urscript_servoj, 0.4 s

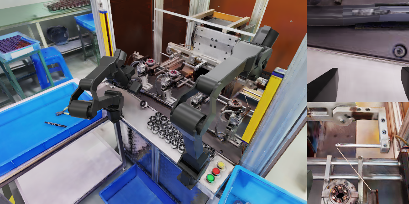R joints 0 70 74 -44 -1 -1, 355 -220 395, 76 2 -65, 2 -100 0, 86. L joints 32 30 24 -57 11 20, 143 276 188, 48 9 -87, 18 -98 0, 48. Camera -338 -377 785, 54 54 -65, 71 -71 0
servoj([-0.0004, 1.2266, 1.2842, -0.7670, -0.0196, -0.0098]) # right
rq_move(0) # right
servoj([0.5648, 0.5239, 0.4272, -0.9941, 0.1869, 0.3441]) # left
rq_move(113) # left

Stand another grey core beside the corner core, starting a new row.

servoj([-0.1865, 0.4159, 0.3932, -0.9942, -0.1033, -0.1547]) # left
